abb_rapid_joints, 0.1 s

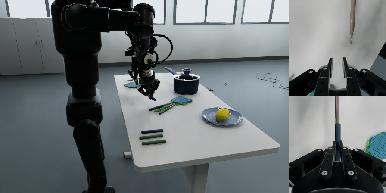R joints 84 -11 -27 87 -130 21 8, 340 -24 60, 21 37 -91, 90 29 33, 12. L joints -105 8 52 -92 -110 27 4, 307 172 80, 2 -2 -100, -95 -32 -1, 24. Camera 69 -1220 509, 18 92 -35, 98 -19 0
T_ROB_R: MoveAbsJ [84.0,-10.7,-27.4,86.7,-130.3,20.9,7.7], vmax, fine, tool0;
T_ROB_R: g_MoveTo 11.7;
T_ROB_L: MoveAbsJ [-105.1,7.8,52.0,-92.1,-109.8,27.4,3.6], vmax, fine, tool0;
T_ROB_L: g_MoveTo 23.8;

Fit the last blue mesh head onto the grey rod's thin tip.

T_ROB_R: MoveAbsJ [87.7,-13.8,-30.4,85.4,-129.3,16.1,13.0], vmax, fine, tool0;
T_ROB_R: g_MoveTo 0.0;
T_ROB_L: MoveAbsJ [-103.9,15.4,55.9,-94.7,-103.7,21.1,5.6], vmax, fine, tool0;
T_ROB_L: g_MoveTo 24.5;
